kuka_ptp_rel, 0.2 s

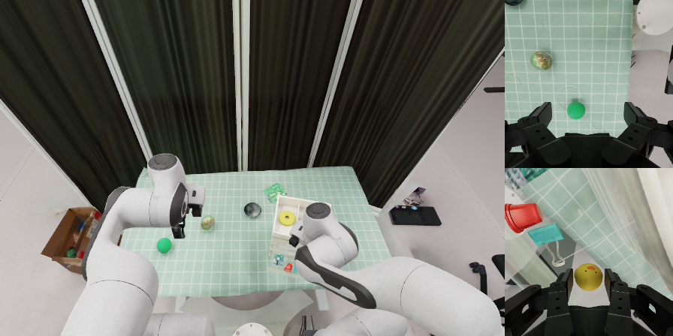R joints 26 -39 -13 -172 -19 125 -66, 249 -210 170, -10 -16 -98, 76 -65 2, 38. L joints 1 -41 0 -153 1 113 45, 335 256 318, 2 2 -100, -100 -1 -2, 85. Camera -112 49 1133, 65 -3 -76, -1 -100 2

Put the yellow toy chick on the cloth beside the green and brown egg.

R: GRIP(0.2)
